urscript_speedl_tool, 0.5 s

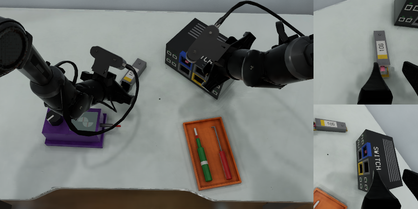R 140 541 418, -18 71 68, 63 -45 63, 47. L -88 650 419, 37 69 63, 86 0 -51, 45. Camera 707, 1 88 48, 100 -1 0

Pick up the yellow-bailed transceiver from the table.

speedl(in_tool([0.000, 0.000, 0.000, 0.00, 0.00, 0.00]), a=5) # right
rq_move(133) # right
speedl(in_tool([-0.005, -0.007, 0.021, 0.01, -0.01, 0.00]), a=5) # left
rq_move(138) # left
